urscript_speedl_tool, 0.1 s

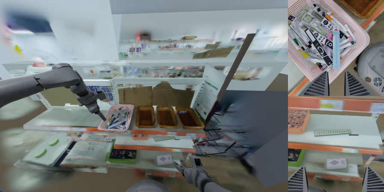R 265 711 251, -1 77 64, 100 0 3, 119. L -315 468 451, 15 98 14, 67 0 -74, 33. Base. Camera 676, -1 52 85, 100 1 0

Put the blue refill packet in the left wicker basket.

speedl(in_tool([0.000, 0.000, 0.000, 0.00, 0.00, 0.00]), a=5) # right
rq_move(3) # right
speedl(in_tool([0.000, 0.000, 0.000, 0.00, 0.00, 0.00]), a=5) # left
rq_move(183) # left
set_base([0.044, -0.024, 0.01])
